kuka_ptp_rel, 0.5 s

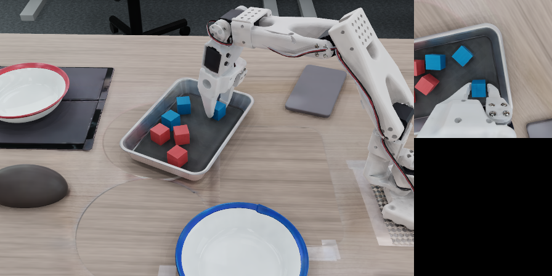R joints 33 42 -31 70 -90, 231 -171 19, 14 -9 -99, -59 -81 -1, 19. Camera 233 410 465, 2 -75 -66, -100 -3 0

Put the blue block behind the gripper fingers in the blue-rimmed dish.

PTP_REL {A1 -7.79, A2 -17.29, A3 17.97, A4 -0.42, A5 -0.22}
GRIP(0.0)
